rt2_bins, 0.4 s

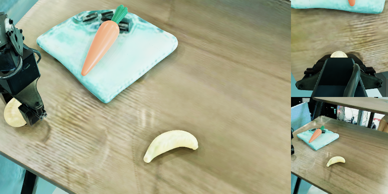R 240 174 20, 0 -1 -100, -17 -99 1, 35. Camera 29 -153 575, 47 29 -83, 53 -85 0

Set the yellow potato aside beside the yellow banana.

0 154 90 140 126 132 86 255
